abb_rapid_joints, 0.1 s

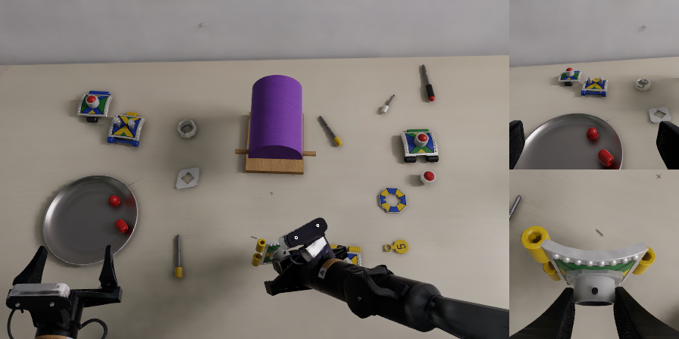R joints 47 87 -29 40 -1 -10, 193 -36 90, 37 50 -78, 47 -83 -31, 30. L joints 1 -1 2 7 18 -1, 177 313 188, 97 6 -21, 4 -99 -10, 100. Camera 10 -1 872, 43 3 -90, 1 -100 -3
T_ROB_R: MoveAbsJ [47.5,86.6,-28.6,40.3,-0.8,-9.9], vmax, fine, tool0;
T_ROB_R: g_MoveTo 29.7;
T_ROB_L: MoveAbsJ [0.8,-0.8,1.8,6.6,17.7,-1.4], vmax, fine, tool0;
T_ROB_L: g_MoveTo 99.6;

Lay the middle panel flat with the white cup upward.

T_ROB_R: MoveAbsJ [44.9,88.1,-33.4,34.7,9.7,4.6], vmax, fine, tool0;
T_ROB_R: g_MoveTo 0.0;
